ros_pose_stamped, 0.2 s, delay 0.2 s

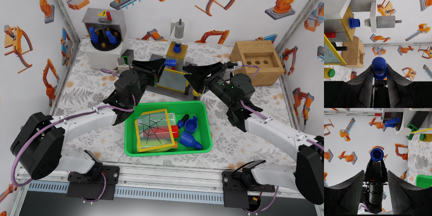R 327 -47 285, 75 66 0, -1 1 -100, 42. L 364 57 283, 95 -31 -1, 1 -2 100, 22. Camera -131 35 850, 47 1 -88, 5 -100 1
right_pose: {position: {x: 0.3266, y: -0.0466, z: 0.2850}, orientation: {x: -0.643, y: 0.294, z: -0.289, w: 0.646}}
right_gripper: {position: 0.0420}
left_pose: {position: {x: 0.3644, y: 0.0569, z: 0.2825}, orientation: {x: 0.579, y: 0.413, z: 0.415, w: 0.567}}
left_gripper: {position: 0.0215}

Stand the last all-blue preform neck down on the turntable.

right_pose: {position: {x: 0.2842, y: -0.0862, z: 0.2826}, orientation: {x: -0.644, y: 0.293, z: -0.291, w: 0.644}}
right_gripper: {position: 0.0599}
left_pose: {position: {x: 0.3660, y: 0.0978, z: 0.2748}, orientation: {x: 0.639, y: 0.369, z: 0.432, w: 0.518}}
left_gripper: {position: 0.0101}
